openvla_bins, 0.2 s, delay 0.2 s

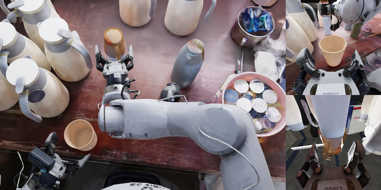R -94 -160 781, -8 -94 34, -100 6 -8, 103. L -216 146 754, 51 -79 34, 86 49 -15, 126. Camera 874, 3 -34 -94

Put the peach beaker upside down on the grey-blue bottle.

130 134 120 126 128 129 209 129 127 133 128 128 128 255
